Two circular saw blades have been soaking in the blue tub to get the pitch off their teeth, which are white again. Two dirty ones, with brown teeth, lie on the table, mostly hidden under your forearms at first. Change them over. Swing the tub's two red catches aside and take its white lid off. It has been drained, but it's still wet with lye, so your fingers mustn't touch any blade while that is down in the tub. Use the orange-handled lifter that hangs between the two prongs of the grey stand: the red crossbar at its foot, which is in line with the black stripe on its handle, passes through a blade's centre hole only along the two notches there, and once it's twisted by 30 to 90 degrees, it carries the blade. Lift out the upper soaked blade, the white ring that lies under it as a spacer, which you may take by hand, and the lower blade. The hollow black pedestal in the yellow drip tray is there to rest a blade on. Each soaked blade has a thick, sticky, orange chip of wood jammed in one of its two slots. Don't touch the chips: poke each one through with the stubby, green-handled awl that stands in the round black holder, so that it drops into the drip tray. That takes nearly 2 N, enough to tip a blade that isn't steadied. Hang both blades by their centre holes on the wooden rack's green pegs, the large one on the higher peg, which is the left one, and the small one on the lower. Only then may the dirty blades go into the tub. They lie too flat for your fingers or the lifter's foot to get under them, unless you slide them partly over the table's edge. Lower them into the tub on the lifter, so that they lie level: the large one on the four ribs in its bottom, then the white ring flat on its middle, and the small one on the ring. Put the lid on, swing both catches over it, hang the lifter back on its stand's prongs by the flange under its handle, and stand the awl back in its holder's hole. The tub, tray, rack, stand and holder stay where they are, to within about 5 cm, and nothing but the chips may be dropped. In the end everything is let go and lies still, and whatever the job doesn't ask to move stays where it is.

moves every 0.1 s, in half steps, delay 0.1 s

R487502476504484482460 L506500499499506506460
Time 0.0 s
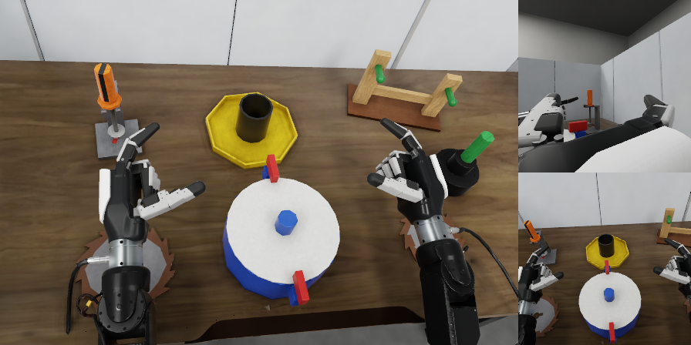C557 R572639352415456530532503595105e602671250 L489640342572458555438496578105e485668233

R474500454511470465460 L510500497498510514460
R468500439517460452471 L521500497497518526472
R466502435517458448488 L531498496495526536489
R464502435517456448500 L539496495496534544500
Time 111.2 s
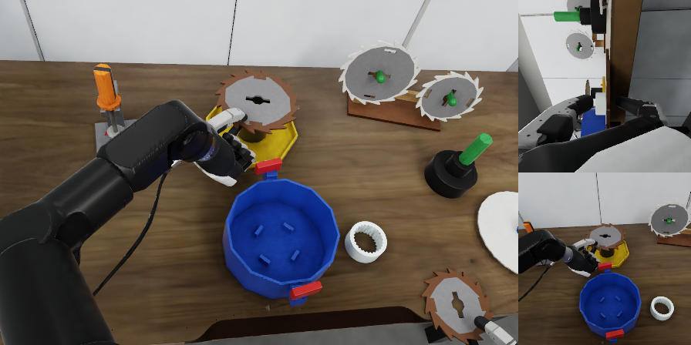C557 R619679293462500592499600499027e675613223 L517656375555501584500600499003e458617293

hold
hold
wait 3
R500500500500500500470 L497502504500508500500
R500500500500500500470 L493506507500518500500
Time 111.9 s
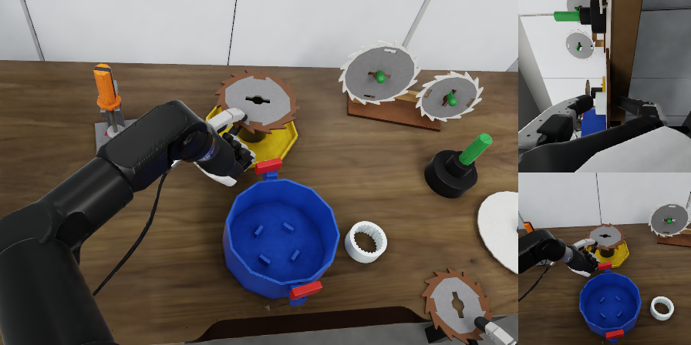C557 R619679292462500592498600499018e675613222 L517656375555501583500600499003e458617293

R500500500500500500494e489512474 L493508507500516502500
Re484516468 L491510505500508502500
L498512502
R504502501 L502516498
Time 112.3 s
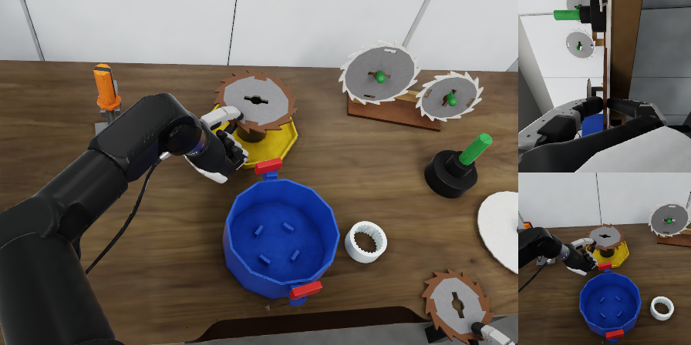C557 R619679292461500592498600499003e673614220 L515657377561501579500600499003e458616294

L503512496
Re489510478 L505508495
Re489510478 L505506495
L505506497
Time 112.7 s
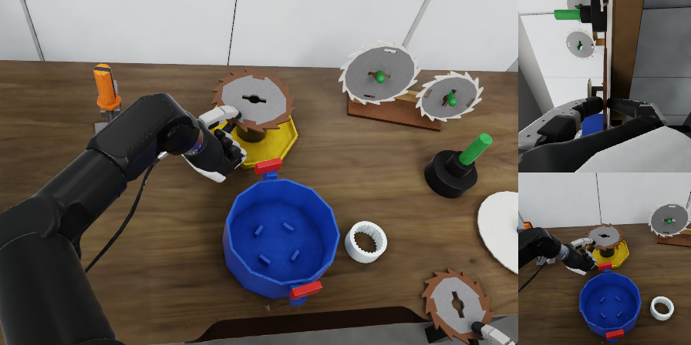C557 R619679292461500592498600499003e673615218 L514658377561501579500600499003e458616294

L505504497
L505504497
L502504498
hold
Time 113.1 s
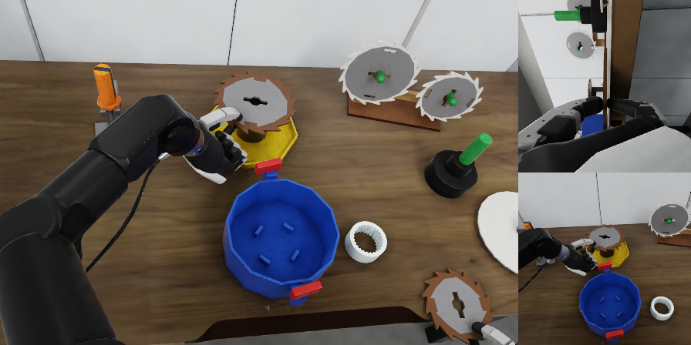C557 R619679292461500592498600499003e672615217 L515658377562501579499600499003e458616294

hold
hold
hold
L500500500500500500540
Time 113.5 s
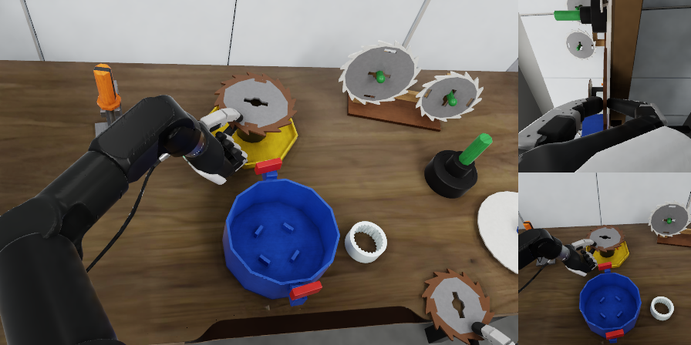C557 R619679292461500592498600499003e672616217 L515659377562501578499600499003e459616294

L500500500500500500540
L500500500500500500532
L498500500500500500516
L498500500500500500509
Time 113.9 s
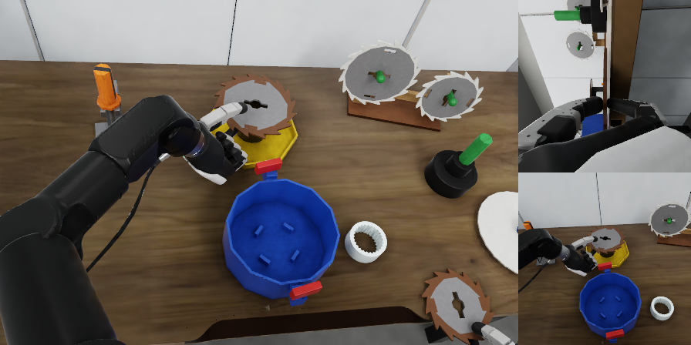C557 R619679292461500592498600499003e672616217 L515659377562501578499600499040e459616294

hold
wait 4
L488500482
L474500466
L462502454
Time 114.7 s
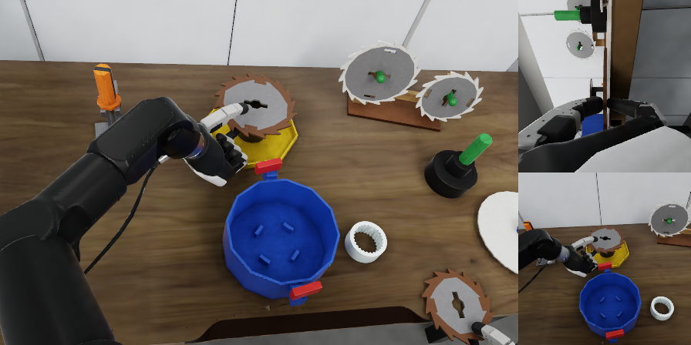C557 R619679292461500592498600499003e672616217 L515659375563501578500600499044e457616292

L456502454
L449498445501500504500
L442494436503502508500
L428468434513510526500
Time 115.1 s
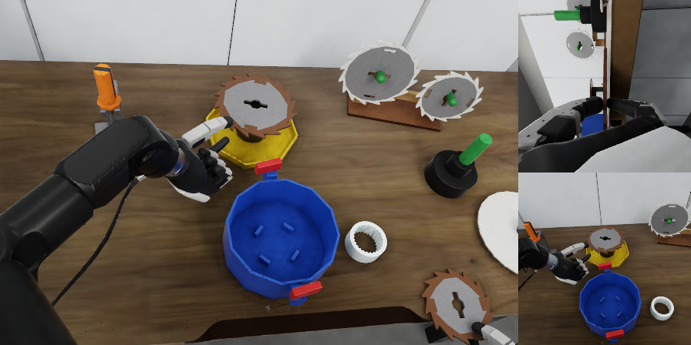C557 R619679292461500592498600499003e672616217 L507658365564500577499600501044e447615285

L418444434521516541500e420414449
L424424449526520550500e433388461
L436412467531524553500
L446410481533526553500
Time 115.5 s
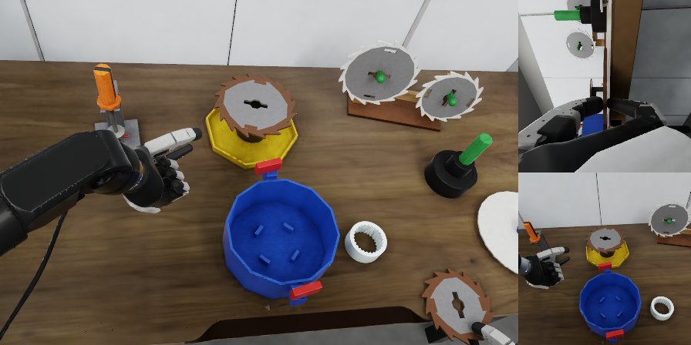C557 R619679292461500592498600499003e672616217 L493648355571508570473595517044e434602275

L452414485529526554500
L450422495529524554500e486398484
L449424505531524555500e490400485
L447430517531524555500
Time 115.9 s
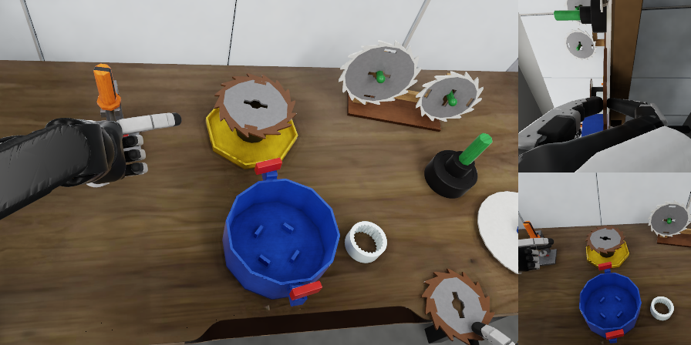C557 R619679292461500592498600499003e672616217 L483633353577521560447573542044e429587271

L448434525529524552500
L447444535528524550500
L444450543529522550500e508442499
L441460550529522552500
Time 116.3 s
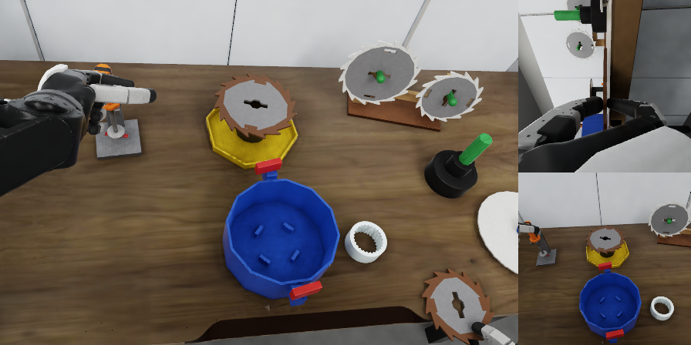C557 R619679292461500592498600499003e672616217 L473622359576539552436539566044e429576270

L440468554529522550500
L447492551526518544500
L451514546521516537500e513496520
L474540529513512524500e515502526
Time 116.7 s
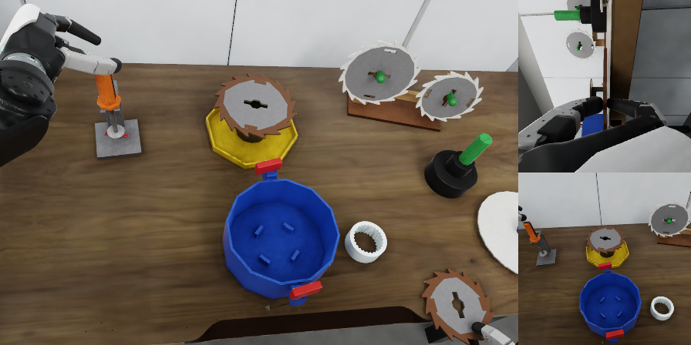C557 R619679292461500592498600499003e672616217 L461616369567553551439500580044e430572270

L484560514504506515500
L495536507501502506500
L499516504
hold
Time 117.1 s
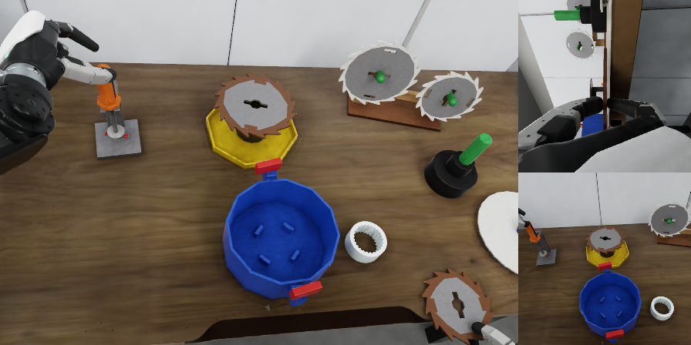C557 R619679292461500592498600499003e672616217 L459624372565558549444493582044e432573274

L498498502
L498498502
L498496502
hold
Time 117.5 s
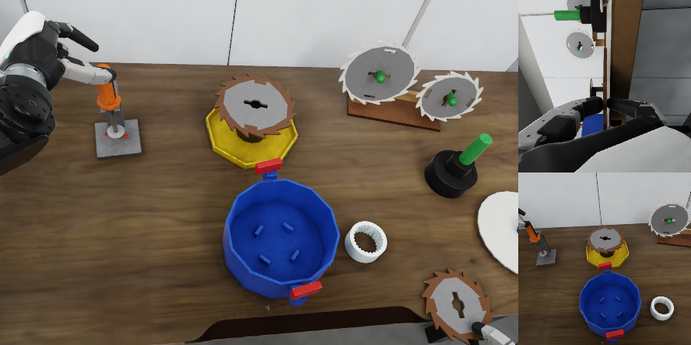C557 R619679292461500592498600499003e672616217 L459624372565558550444493582044e432574274

hold
L501518504
L503536506
L503552505
L504556501
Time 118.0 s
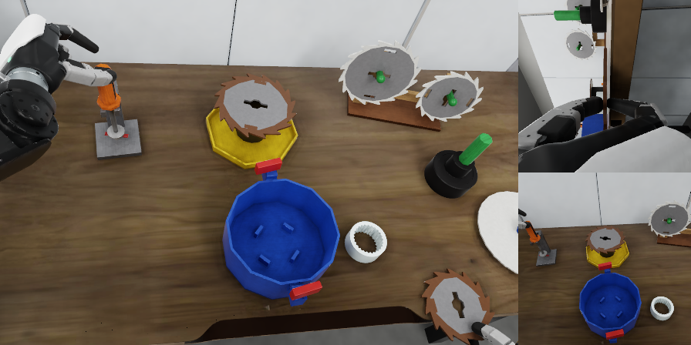C557 R619679292461500592498600499003e672616217 L459627373565557551443491582044e433576275

L502538498
L500518498e505502507
Le505494505
hold
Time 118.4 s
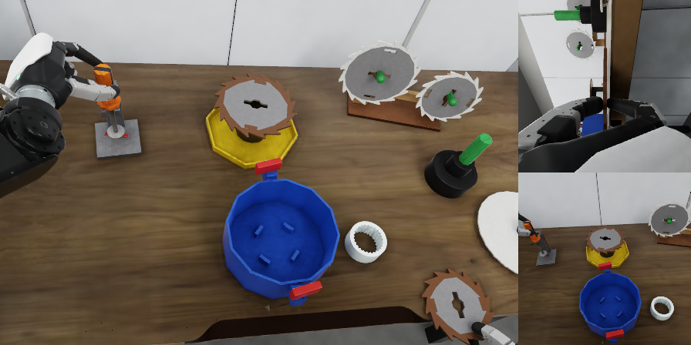C557 R619679292461500592498600499003e672616217 L459634372565558550443492582044e433579277

L504494503
L504496503
hold
hold
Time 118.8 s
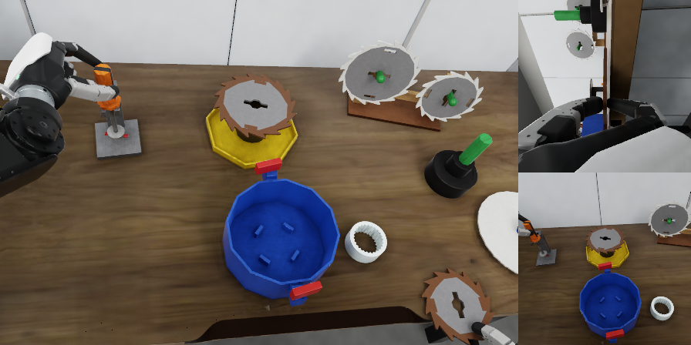C557 R619679292461500592498600499003e672616217 L459634373564558550443492582044e433579277

hold
hold
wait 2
L500500500500500498460
L500500500500500498460
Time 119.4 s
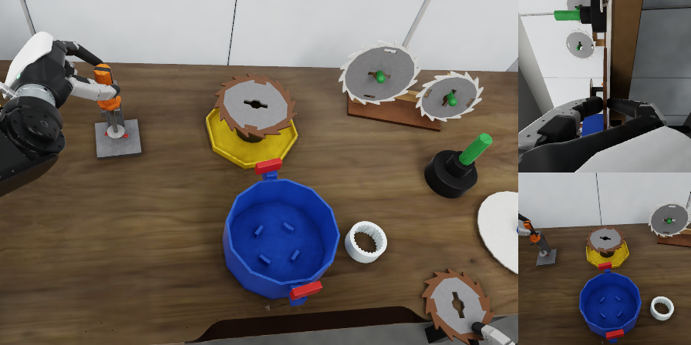C557 R619679292461500592498600499003e672616217 L459634373565558550443492582034e433579277

L500500500500500500481
L500500500500500500481
L500502500500500500481
hold
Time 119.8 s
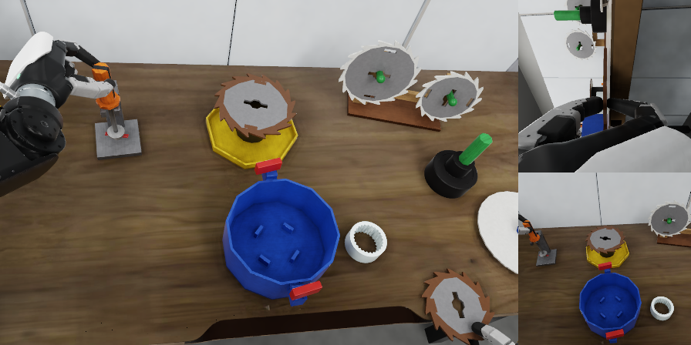C557 R619679292461500592498600499003e672616217 L459634373565557550443492582024e433579277

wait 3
L500486500
L502474500
L505466493
L506460487
L511468465
L513474447e488460470
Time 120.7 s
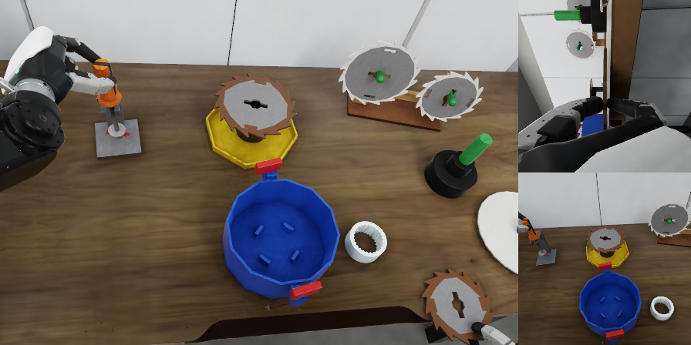C557 R619679292461500592498600499003e672616217 L460629371565558550444493582024e433575275

L523478447e493460475
L532478456
L564472489502504500490
L591468514
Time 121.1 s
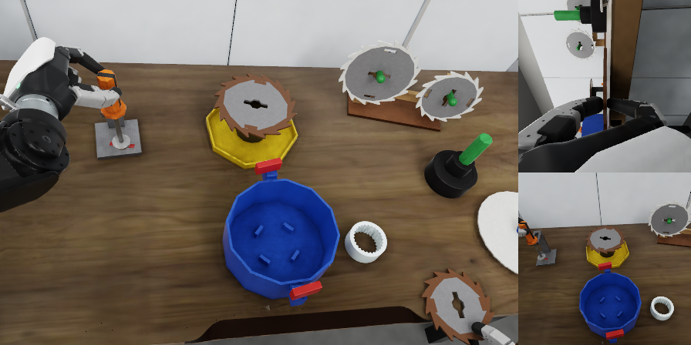C557 R619679292461500592498600499003e672616217 L464626363565557550443493582024e431570272

L618462540504508503490
L636460555504512503490e577470585
L637460563504510503490e593466587
L632458566506510503490
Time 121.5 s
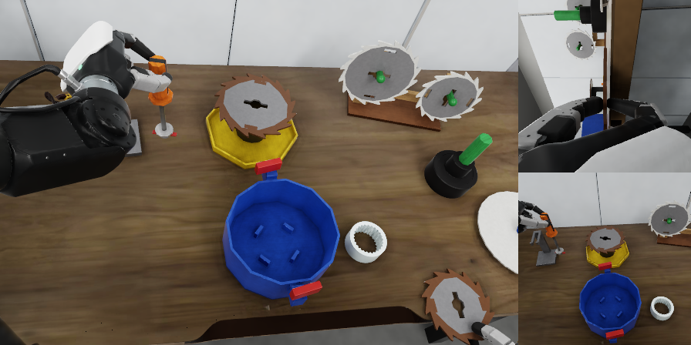C557 R619679292461500592498600499003e672616217 L485621369566557549445493583024e442567284

L630458566506508503490
L628460566504508503490
L623468561504508503490e613480560
L617478558504506503490e614482552
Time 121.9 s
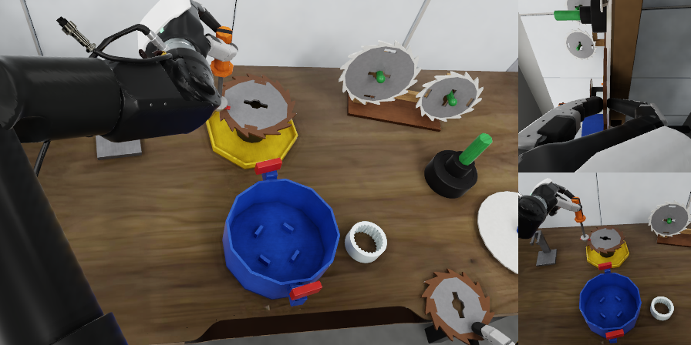C557 R619679292461500592498600499003e672616217 L505616380567557547448491585024e458564296

L587502542503506505490
L557520526504504503490
L525522509
L503512505e516496504
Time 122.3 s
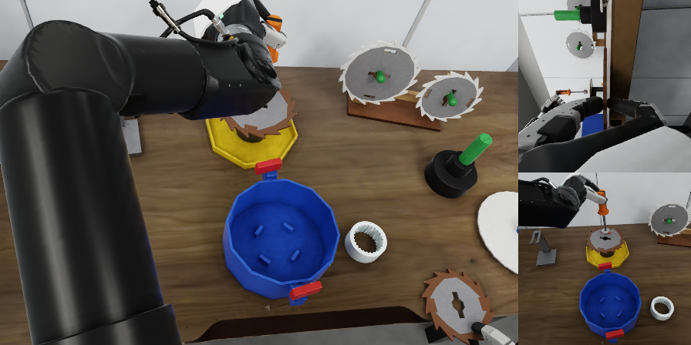C557 R619679292461500592498600499003e672616217 L524615388569557545452490587024e475564304

L495502503e508490499
L495496503
L500492502
L500494502
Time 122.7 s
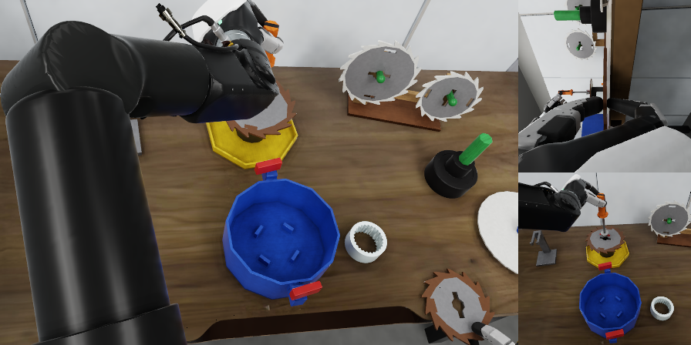C557 R619679292461500592498600499003e672616217 L523618389568558546451489586024e476564305

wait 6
L499500496
L499500492500504500490
L497500490
L495502489502504500490e507478495
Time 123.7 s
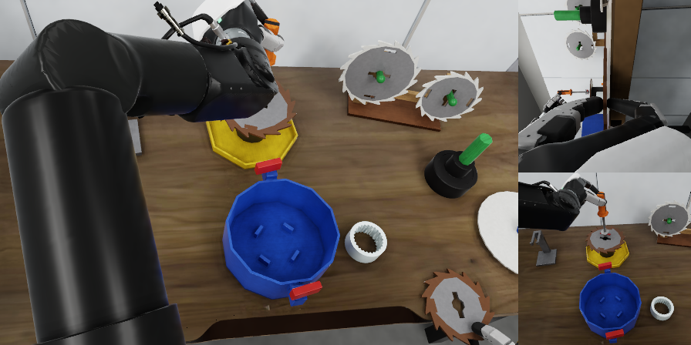C557 R619679292461500592498600499003e672616217 L523617388569557545451489587024e476563305

L497502492e510480497
L499502496
L502504498
L504502499
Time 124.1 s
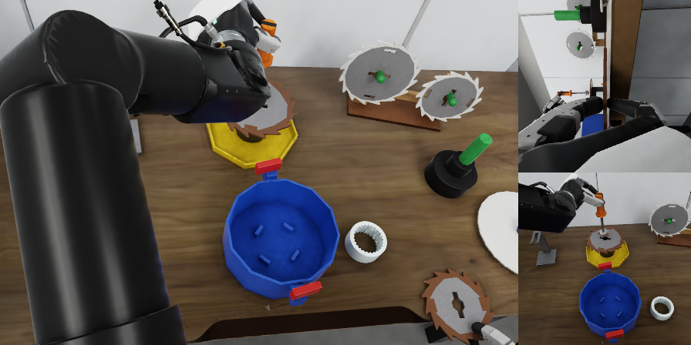C557 R619679292461500592498600499003e672616217 L522616388569557546453488587024e476561304

L503508496
L503516496
L500522498
L500526498
L498526500e511506506
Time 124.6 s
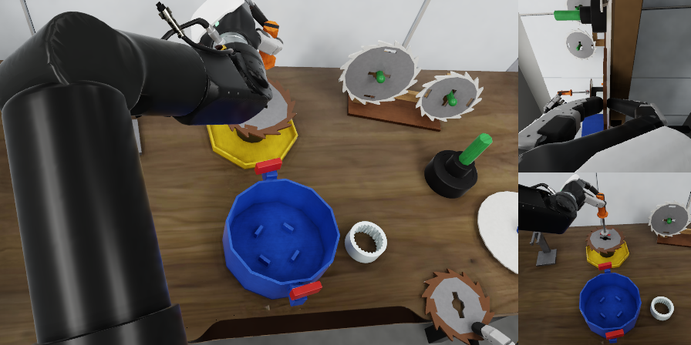C557 R619679292461500592498600499003e672616217 L523618387570556545453488588024e477562304

L498524500e513506506
L498526500
L498520500
L498514502
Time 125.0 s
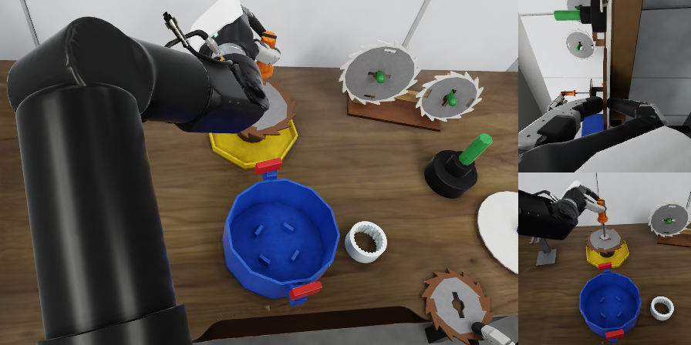C557 R619679292461500592498600499003e672616217 L523622387570557544454488588024e478563305

L496510501
L496506501
L496504501
L496504499500512500490
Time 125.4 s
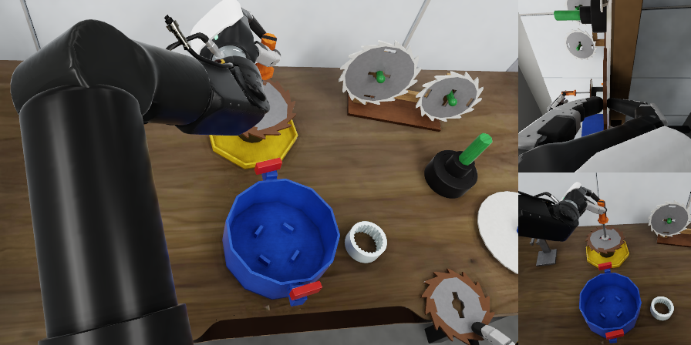C557 R619679292461500592498600499003e672616217 L523623387570556544453489588024e478564305

L498502500500524500490
L492504499498534500490
L486500502500536500490
L482502502500538500490
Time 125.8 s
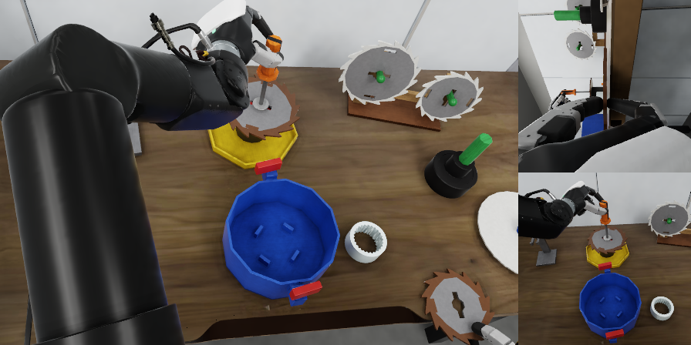C557 R619679292461500592498600499003e672616217 L525623386577557530472488595024e475565305

L484502502500538500490
L484502502498538500490
L485502504500538500490
L485502504500538500490e479564503
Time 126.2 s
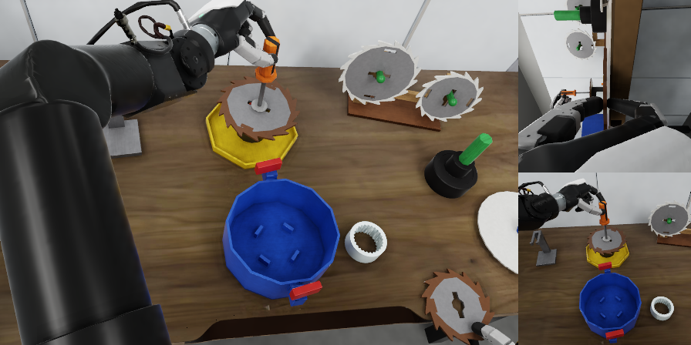C557 R619679292461500592498600499003e672616217 L524623386582557506501489599024e470570304

L487502506500538500490e489578507
L489498509501532494490
L491502509501528496490
L495504507500514498490
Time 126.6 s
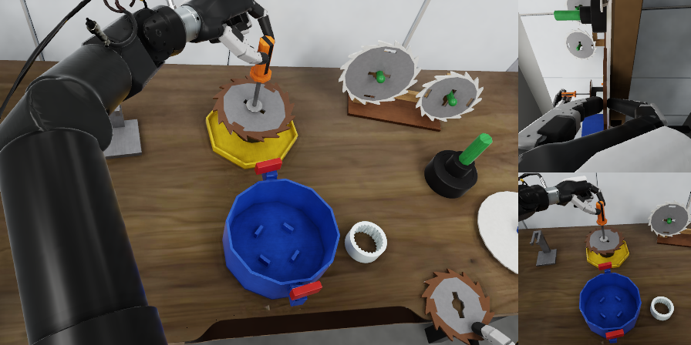C557 R619679292461500592498600499003e672616217 L522623385580558483528489595024e469581305

L499500508
hold
hold
hold
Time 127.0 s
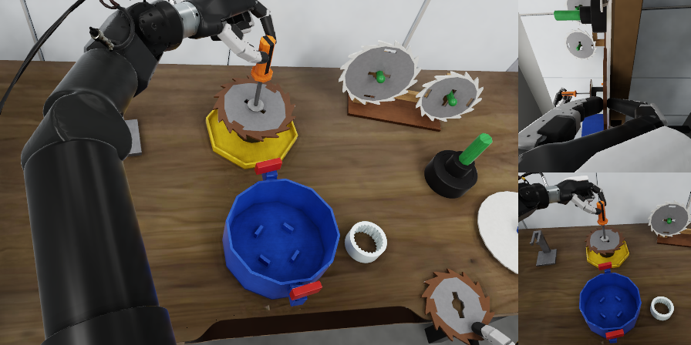C557 R619679292461500592498600499003e672616217 L523623386580557480532489594024e472586307

L500504498
L502508498500500502490
L500508500
L500504500
L500504500500488500490
L500504500500474500490
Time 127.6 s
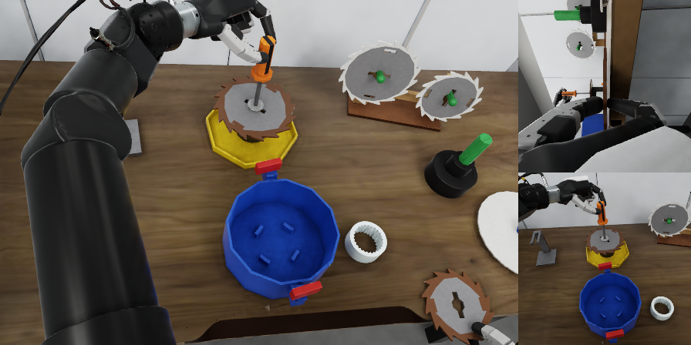C557 R619679292461500592498600499003e672616217 L523623386580557482530488595024e471586306

L501504494498464502490e445466476
L503504490495462503490e453472477
L505500491496458497490
L505504491498458500490
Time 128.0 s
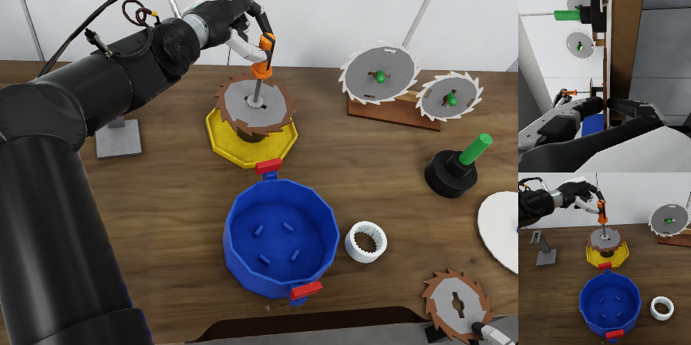C557 R619679292461500592498600499003e672616217 L523623388582557504504487599024e464580303

L510506489498460502490
L510504489498460502490
L511506491498460502490
L511504493497458504490e542478516
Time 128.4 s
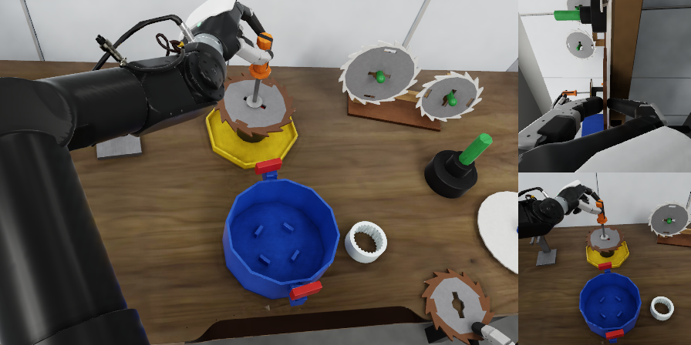C557 R619679292461500592498600499003e672616217 L522623388578556529473488595024e464577303

L513502494499460504490e554476519
L517502492499462506490
L519502494499462504490
L517504496499460504490
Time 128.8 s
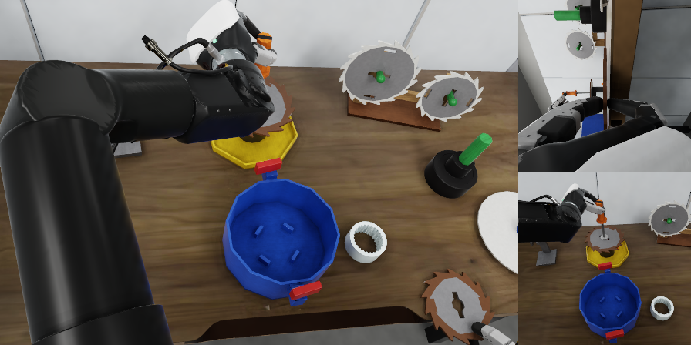C557 R619679292461500592498600499003e672616217 L521623388565556552444489582024e474574306

L517504496500466502490e636414512
L521498497501474508490
L521496497501490510490
L516498498501502508490
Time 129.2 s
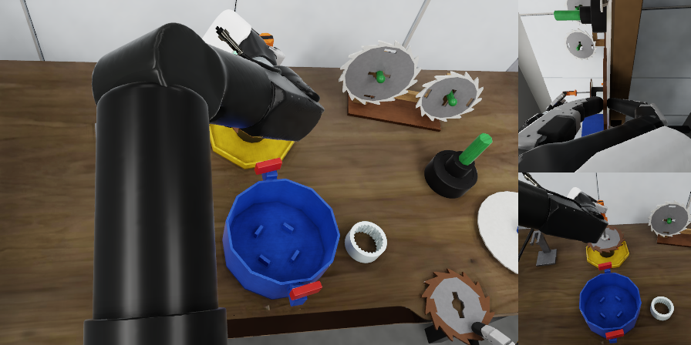C557 R619679292461500592498600499003e672616217 L523623388551555566425490566024e492564308

L504502499
Le510494499
L498504498e510494499
L498504498
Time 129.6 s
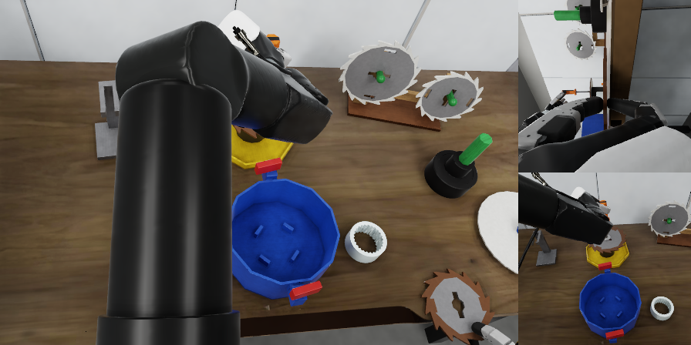C557 R619679292461500592498600499003e672616217 L524623388551556566426489566024e496563308

hold
hold
R500484500 L500492498
R500470500 L500484498
R495452507e502486488 L502470500e522464489
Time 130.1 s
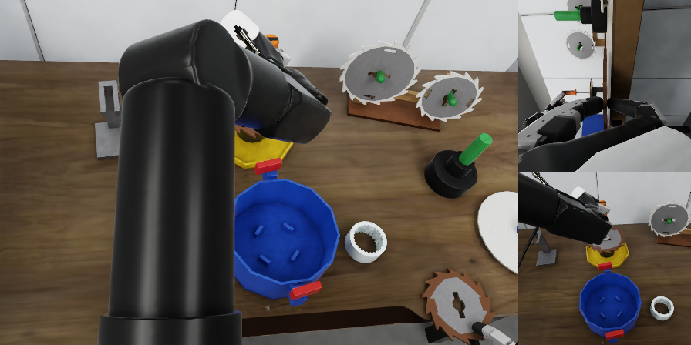C557 R619678292461500592498600499003e672615217 L524623387550557565426489566024e497561308

R492444515500496500500e499488490 L500458502e526454485
R469434548502490500500 L502428498506504503490
R447430578504484501500 L505406493506506501490
R430426612508478501500 L509408465504518501490
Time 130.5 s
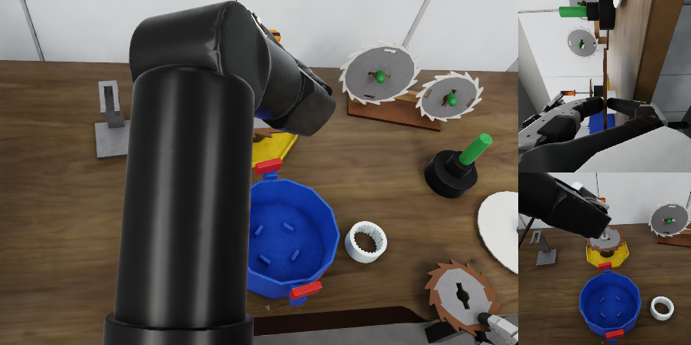C557 R616670296458505591499600494003e673615220 L524618385550559563427490568024e499553305

R424424631512476502500e495570653 L510414441504530499490e471404446
R419430636512476502500e483562673 L512442411502542498490e457414444
R410432639512476502500 L514460397504548501490
R405442636510476501500 L507476390500546498490
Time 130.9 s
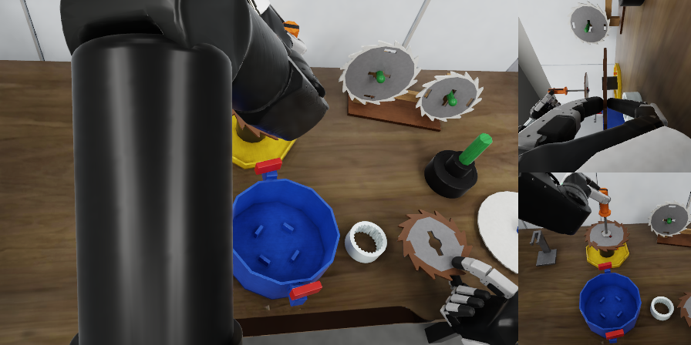C557 R603660316446504584499600495003e672625245 L528605373564558550445488583024e492539296

R397444635510474501500e452498693 L505486388498546498490
R388450628508476501500e444476686 L507486388498546498490e401486458
R387460622506476499500 L507484392499546496490e394500459
R381466617506478499500 L506486394499546494490
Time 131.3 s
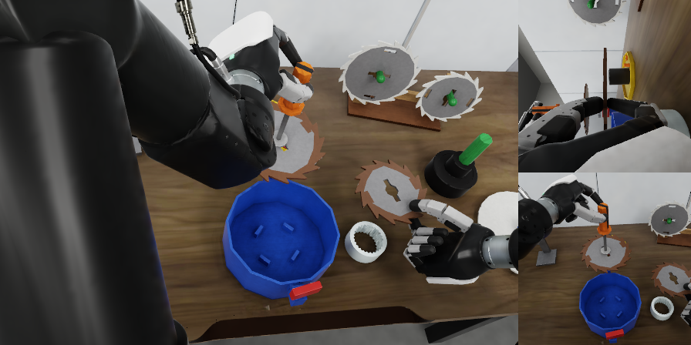C557 R585654338434502575499600497003e663627277 L531603350577559525478488597024e478533289

R378472609506478501500 L506494394499544496490
R378480596504480501500 L506514408498538498490
R378484594502482500500e398464609 L507530418498534498490e432546495
R377492588502482500500e398454599 L501556448496520497490e443570520
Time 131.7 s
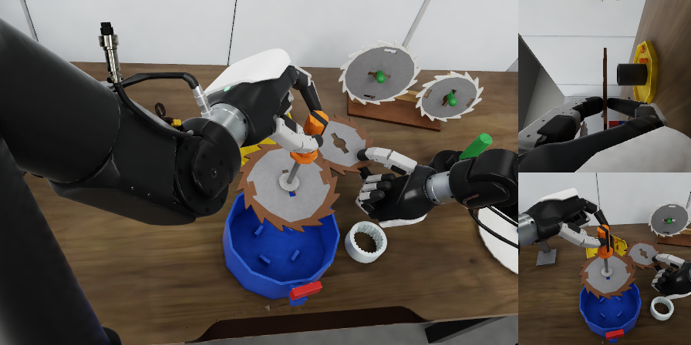C557 R563651358425501566499600498003e645625300 L534604330581559500509488599024e464536284

R383492589504482499500 L495572475497508495490
R390500584502484498500 L497572494
R392506578500486500500 L498564498
R415520561500490500500e401468543 L498538502e485546518
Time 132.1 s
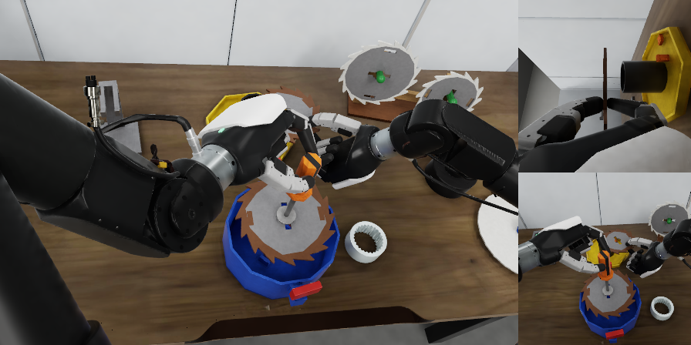C557 R542651373418500557499600499003e626620315 L534616324581558492517489598024e458547288

R437528546500492500500e419474529 L497514504e483528504
R470522524 L501498506
R494510513 L501494506
R499500504 L501494504
